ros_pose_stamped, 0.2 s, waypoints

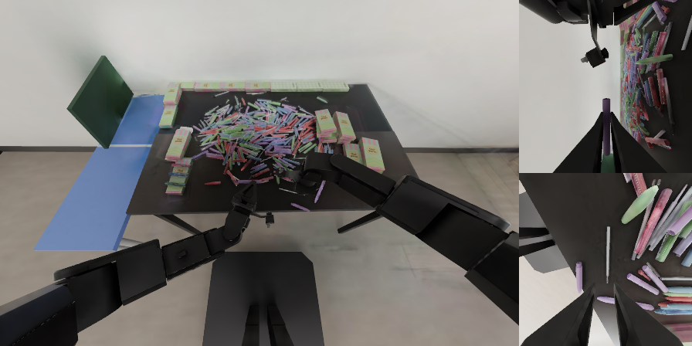R 474 -134 52, 0 2 -100, 96 -27 0, 27. L 461 44 122, 93 -36 8, 8 0 -100, 10. Base. Camera 217 25 626, 50 0 -87, 0 -100 0
right_pose: {position: {x: 0.4736, y: -0.1341, z: 0.0518}, orientation: {x: -0.796, y: -0.606, z: -0.007, w: 0.007}}
right_gripper: {position: 0.0272}
left_pose: {position: {x: 0.4614, y: 0.0440, z: 0.1217}, orientation: {x: -0.378, y: 0.564, z: -0.600, w: 0.424}}
left_gripper: {position: 0.0098}
base: {forward: 0.0000, left: 0.0000, turn_left: 0.000}

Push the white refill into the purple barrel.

right_pose: {position: {x: 0.4734, y: -0.1355, z: 0.0512}, orientation: {x: -0.796, y: -0.605, z: -0.006, w: 0.006}}
right_gripper: {position: 0.0269}
left_pose: {position: {x: 0.4610, y: 0.0443, z: 0.1212}, orientation: {x: -0.378, y: 0.564, z: -0.600, w: 0.424}}
left_gripper: {position: 0.0029}
